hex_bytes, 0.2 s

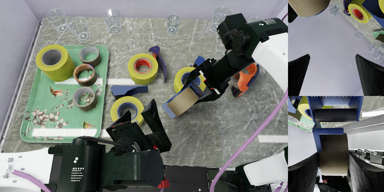R 135 526 236, -48 87 -11, 62 25 -75, 51. L -14 469 160, 42 57 71, -75 66 -9, 86. Camera 731, -1 92 40, 100 2 0

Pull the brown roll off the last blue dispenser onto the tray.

72074F8678897D08E99C98008008008067FC80E004
